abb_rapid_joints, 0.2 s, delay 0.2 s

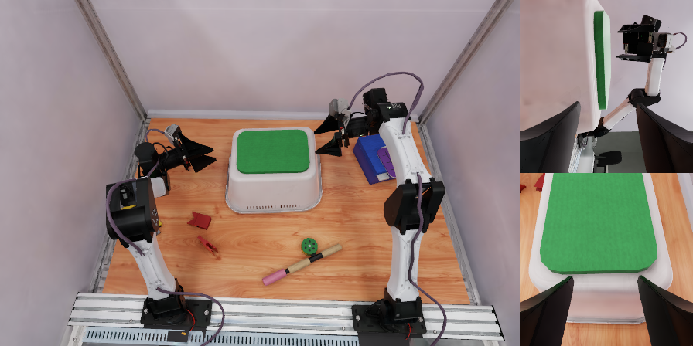R joints 6 134 136 -72 -70 -72, 475 -108 219, 2 95 -32, 100 0 5, 67. L joints 13 119 62 61 75 -91, 444 235 180, 47 -88 1, -5 -1 100, 57. Camera -89 48 970, 51 3 -86, 3 -100 -1
T_ROB_R: MoveAbsJ [5.6,133.9,136.1,-72.0,-70.3,-72.0], vmax, fine, tool0;
T_ROB_R: g_MoveTo 67.2;
T_ROB_L: MoveAbsJ [13.3,119.1,61.9,61.0,75.3,-90.6], vmax, fine, tool0;
T_ROB_L: g_MoveTo 57.3;

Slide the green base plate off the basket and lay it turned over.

T_ROB_R: MoveAbsJ [6.2,134.0,132.7,-70.1,-73.6,-72.3], vmax, fine, tool0;
T_ROB_R: g_MoveTo 67.8;
T_ROB_L: g_MoveTo 57.6;
